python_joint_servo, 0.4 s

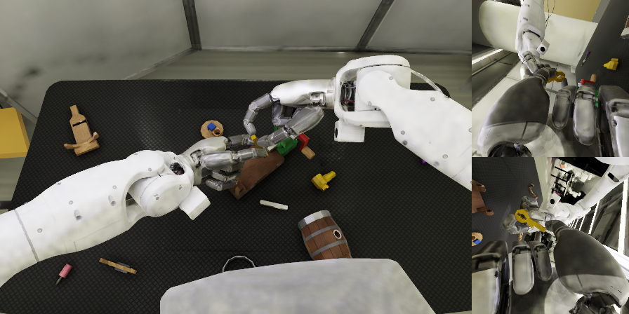R joints 91 -36 -2 77 -46 36 1, 464 17 261, -56 65 -51, -83 -43 36, 22, tips -39 -81 197, -36 -108 196, -18 -77 99, 1 -78 93, 19 -85 82. L joints 79 -50 -9 99 0 -1 -4, 455 2 217, -7 -99 7, 58 -10 -81, 22, tips -45 83 195, -44 113 196, -21 74 101, -1 77 95, 18 83 84. Camera 176 52 786, 42 0 -91, 1 -100 0
right.servo_j([1.594, -0.623, -0.035, 1.336, -0.812, 0.633, 0.014])
right.gripper.move(0.022)
right.move_thumb(-0.039, -0.081, 0.197)
right.move_index(-0.036, -0.108, 0.196)
right.move_middle(-0.018, -0.077, 0.099)
right.move_ring(0.001, -0.078, 0.093)
right.move_little(0.019, -0.085, 0.082)
left.servo_j([1.376, -0.874, -0.159, 1.733, -0.004, -0.023, -0.075])
left.gripper.move(0.022)
left.move_thumb(-0.045, 0.083, 0.195)
left.move_index(-0.044, 0.113, 0.196)
left.move_middle(-0.021, 0.074, 0.101)
left.move_ring(-0.001, 0.077, 0.095)
left.move_little(0.018, 0.083, 0.084)

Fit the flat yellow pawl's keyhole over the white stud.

right.servo_j([1.591, -0.621, -0.035, 1.347, -0.809, 0.622, 0.005])
right.gripper.move(0.012)
right.move_thumb(-0.037, -0.086, 0.195)
right.move_index(-0.034, -0.104, 0.194)
left.gripper.move(0.000)
left.move_index(-0.045, 0.114, 0.197)
